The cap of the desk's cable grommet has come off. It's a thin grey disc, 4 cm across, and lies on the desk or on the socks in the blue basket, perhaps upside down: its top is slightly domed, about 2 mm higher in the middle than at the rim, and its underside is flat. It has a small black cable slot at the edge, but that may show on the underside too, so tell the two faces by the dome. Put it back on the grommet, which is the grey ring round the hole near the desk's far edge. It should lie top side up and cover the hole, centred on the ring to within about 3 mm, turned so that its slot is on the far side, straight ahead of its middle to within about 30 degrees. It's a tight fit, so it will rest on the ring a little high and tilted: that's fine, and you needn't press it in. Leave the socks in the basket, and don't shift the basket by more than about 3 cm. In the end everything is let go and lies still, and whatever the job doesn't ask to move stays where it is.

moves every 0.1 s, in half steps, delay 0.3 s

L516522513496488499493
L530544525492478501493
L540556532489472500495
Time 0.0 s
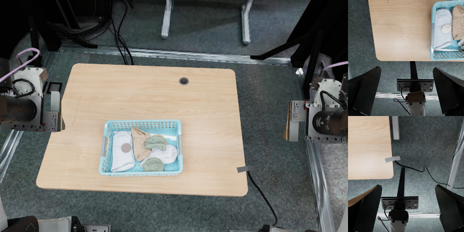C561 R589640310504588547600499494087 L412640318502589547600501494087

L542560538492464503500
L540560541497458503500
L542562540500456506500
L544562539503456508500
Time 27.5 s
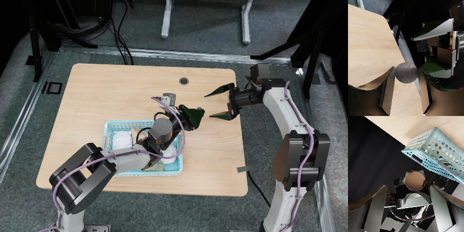C561 R533675353421559516524554419070 L524674350560501580560434456038

R501494508506500500500 L499462504514504493490
R501494508506500500500 L499462504514504493490
R501494508506500500500 L499462504514504491490
R501494508506500500500 L499462504512504491490
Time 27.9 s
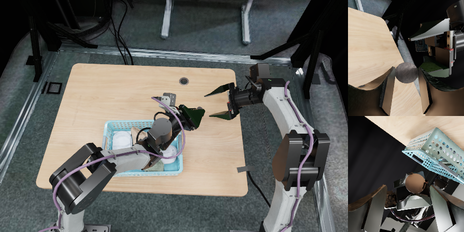C561 R533675354421559517524554419070 L524673350560499580560435454038

R501494508506500500500 L499464503512504491490
R501494508506500500500 L499464503512504491490
R501494508506500500500 L499464503512504491490
R500494506 L499464504512504491490
R499494504 L499464504512504491490
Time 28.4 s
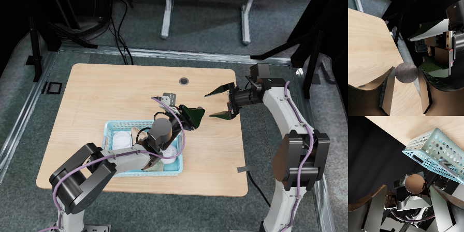C561 R533675354421559517524555420070 L524673350560499580560435454038

R501496504 L499466503511504494490
R501496502 L499470503511504494490
R501496502 L501472502509504495490
R501496502 L499470503509504495490
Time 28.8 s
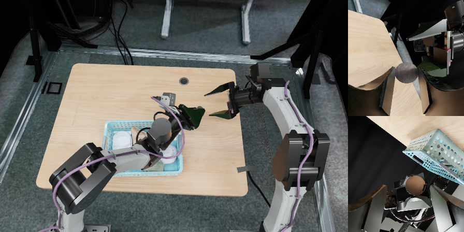C561 R533675354421559518524556421070 L525672350561498580559435453038

R501496502 L499472503509502495490
R501496502 L499472503509502495490
R501496502 L499472504509502495490
L499472504509502495490
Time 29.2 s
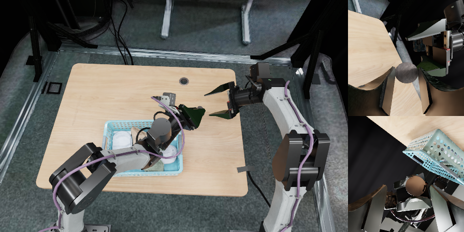C561 R533675354421559518524556421070 L525672350561497579559435452038

L499472503509502495490
L499472503509502495490
L499472503509502495490
L499472504509502495490
R493500492496500501500 L499472503509502495490
R484502485495498504500 L499474503509502495490
R478500480493498505500 L499474503509502495490
R474500475493498505500 L499476503507502495490
R478500474492500503500 L499478503507502495490
R486494480494502502500 L499480503507502495490
R489484483 L499480503508502497490
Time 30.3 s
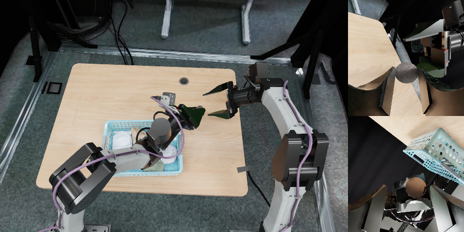C561 R531675354421558517524556421070 L525671350561496579558435452038

R489478483 L499480503508502497490
R485474478 L499480503506502498490
R483472476 L499480503505502496490
R489470481 L499480503505502496490
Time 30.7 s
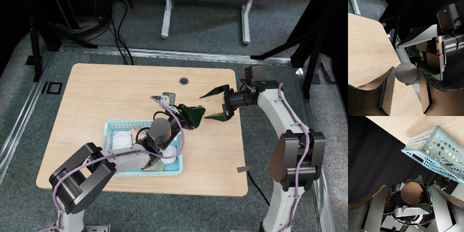C561 R529677353420558515524553419070 L525671350561496579558435451038

R495472485 L499480503505502496490
R500476487 L499480503505502496490
R502478487 L499482503505502496490
R502478487 L501482502505502496490
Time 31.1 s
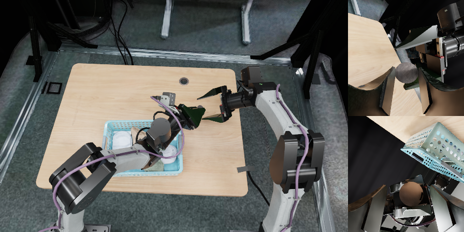C561 R526676352420558514524553419070 L525671350561496579558435451038

R502478487 L500482500505502496490
R501478485 L502484499
R502478487 L502484499
R502478487 L500486500
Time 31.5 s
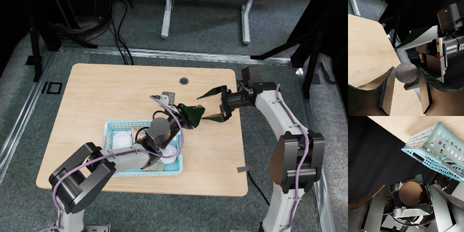C561 R526676352420558515523553419070 L524671350561495579558435451038

R502478487 L500486500
R501478485 L501486502
R501478485 L501486502
R502480489 L500488500
R501486491 L501486502
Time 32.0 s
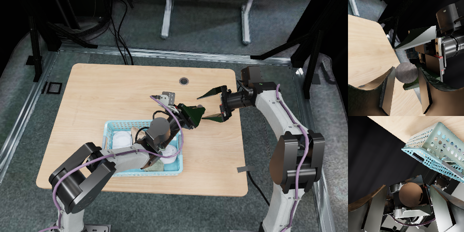C561 R526676352420558515523553419070 L525670350562495578558435450038

R501490491 L500486500
R501490491 L500486500
R501490491 L500486500
R501490491 L500486500
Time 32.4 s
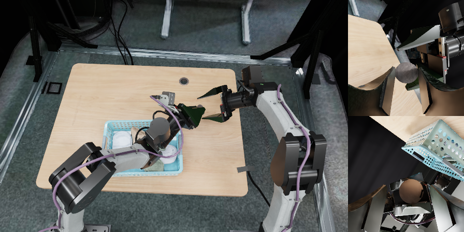C561 R526675351420558515523554419070 L525670350562495578558435450038

R502490493 L500486500
R501492496 L501488502
R501496497 L501488502
L501490502
L500492500
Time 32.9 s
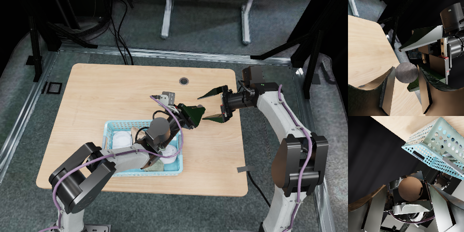C561 R526674350420557516523554419070 L525670350562494578557435450038

L500492500
L500492500
L500492500
L500492500
L500494500
L500494500
R500502500499500498460 L500494500
R500502500499500498460 L500494500
R500502500499500498475 L500494500
R501502502500500500491 L504496499
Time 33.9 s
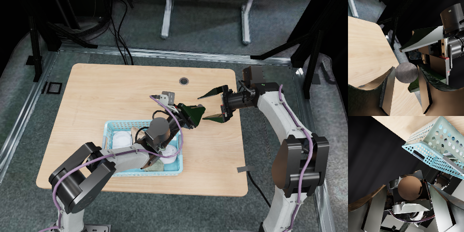C561 R526673350420557516523554419062 L525669350562493578557435449038

R501502502500500500491 L504496499
R501502502500500500491 L503498497
L504498499
L504498499
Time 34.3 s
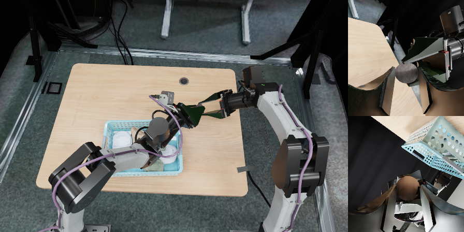C561 R526673350420557515523554419038 L524669350562493578557435449038

L504498499
L503498497
L504498499
L502498499
hold
L504498499
L503498497
L503496497
L502498499
hold
L502498499
L503498497
L503498497
hold
hold
hold
L500498500500500500533
L500498500500500500533
L500498500500500500523
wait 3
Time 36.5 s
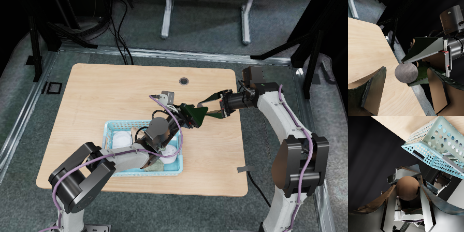C561 R526673350420557515523554419038 L524669350562493578557435449069

hold
L472490506498496507517
L442480510498492511517
L419474512495490517510
L431476510497492514500
L435490520492492520500
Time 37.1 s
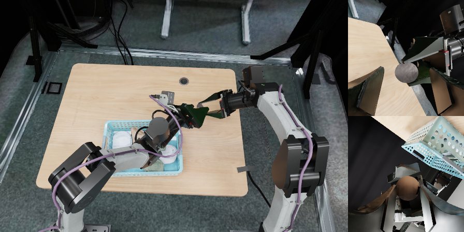C561 R526673350420557515523554419038 L523669350562494578558436449081

L436514523487492528500
L424524532483490536500
L439516525487490528500
R507510508509494497490 L439504525488492526500
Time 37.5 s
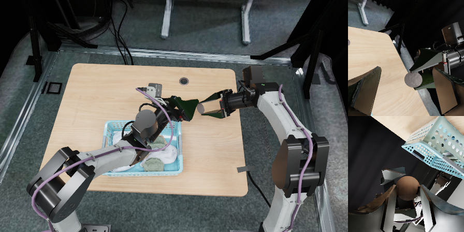C561 R526673350420557516523554419038 L513661354558494581562439451086

R516516515518490496490 L437494525488492526500
R520526520526486495490 L424486532488490530500
R519528512518490496490 L439482525491492522500
R517528511519488495490 L437484519489492523500
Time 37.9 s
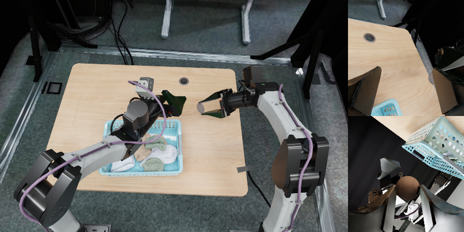C561 R526673350420557516523555420038 L502665359552508585573445460086

R513524512526486495490 L432492512486494526500
R510524516531484493490 L418490515483492530500
R509522514526488495490 L432486512489492521500
R510522516528488494490 L431484504487492522500
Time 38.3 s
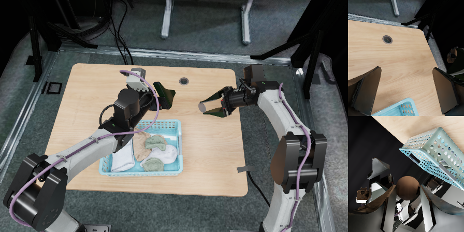C561 R528676352420557517529562427038 L491664364546519587582454466086

R511524517530486493490 L428488496484494525500
R511528519533484492490 L414484497481494528500
R510526516525488493490 L428480496486494520500
R510524516527488492490 L426482489484494521500
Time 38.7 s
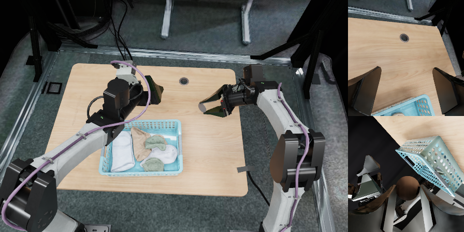C561 R528677354420557519535570437038 L480663366539529587588462473086

R511524517529488492490 L426486478480496522500
R509526520533486492490 L415482476477496525500
R509524518527488492490 L429480479483496519500
R509526518529488492490 L430480470482496520500
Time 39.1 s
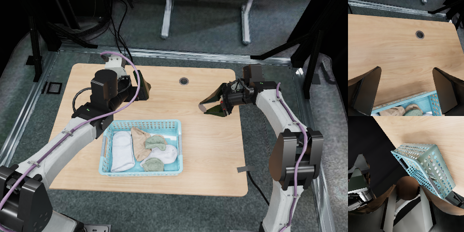C561 R529680355420557520540575447038 L470661368533537587593469479086

R509526518531488491490 L428484460477498519500
R508528521533486490490 L418480456476496522500
R508526516527488492490 L432480461480496516500
R506530517526488490490 L435480451480498516500
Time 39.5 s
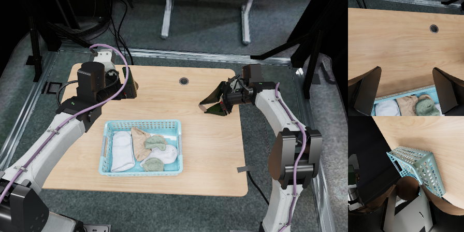C561 R529682357420556523545580460038 L458659366526548584596477484086

R506530517529486492490 L435482445478498516500
R505530519533486490490 L422480439475498518500
R504526516527488492490 L438480448480498514500
R504528516526488490490 L442480440479498512500
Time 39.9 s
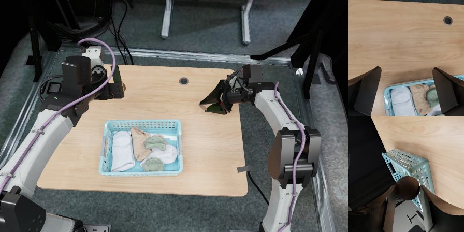C561 R530683359421556525549582472038 L448656363520555581598483488086

R504532516528486490490 L444482429475500513500
R504536518530486489490 L433478420473498514500
R505532515526488490490 L446480433478498510500
R504530516526488490490 L451480424478500510500
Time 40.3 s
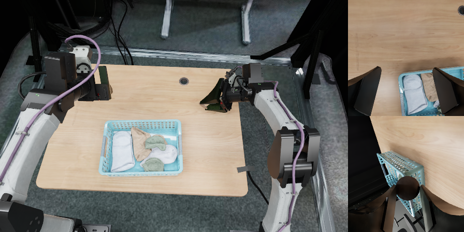C561 R530685361421555528553584487038 L437653357513564575599490491086

R504532516528486490490 L455482417474502510500
R502534518532486488490 L446480409472500510500
R503532514524488491490 L457482422477500506500
R501532515526488490490 L462482414475500507500
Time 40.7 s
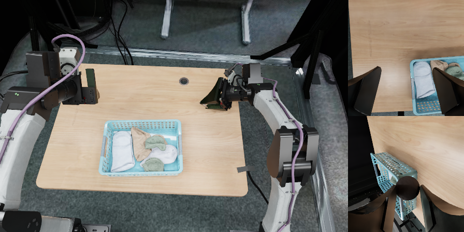C561 R531686363421554530556583498038 L429650351509570571600494493086

R500536513527486488490 L466484406472502506500
R499538515531484486490 L460480395470500507500
R498536511524488489490 L468484412476500504500
R498538511524488489490 L474484405474500503500
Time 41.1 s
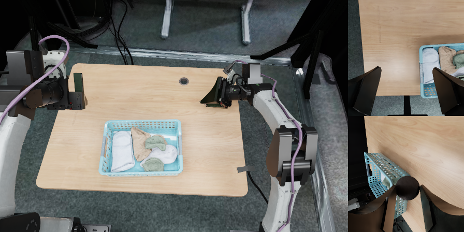C561 R532688366422553533559580513038 L421646341505577564600498494086

R496538512526486489490 L478484399473502501500
R497540514529486487490 L472482389469502503500
R497538510524488489490 L480486403473502501500
R497542514529486487490 L492494426479502501500
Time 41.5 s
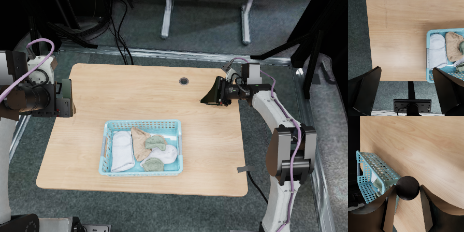C561 R532689368422552535561575526038 L415642331502582557600501495086

R499544520537482484490 L502502448485502499500
R498550524544480482490 L505504460487502498500
R497552527547478478490 L503504467489500498500
R498550529549478478490 L504502469490500497500
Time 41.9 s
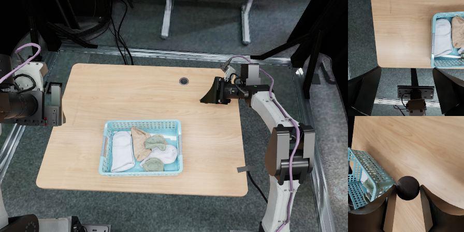C561 R532690371422550537563567539038 L411640323501586551600502495086

R497546533551478477490 L502502471490500497500
R498546535553478476490 L503502473491500499500
R498548535553478476490 L503502473491500499500
R499552532553478476490 L503502473491498499500
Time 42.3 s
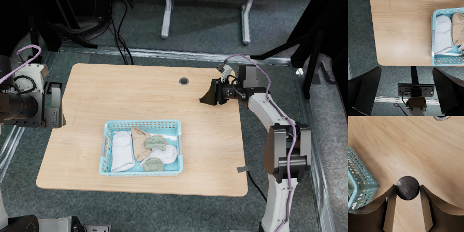C561 R532694375422548540563552558038 L411640321501587550600502494086

R499554532553480476490 L503502473491498499500
R498546524540486481490 L503502473491498499500
R498544518533490486490 L501502474491498499500
R497542514526492489490 L501502474491498499500
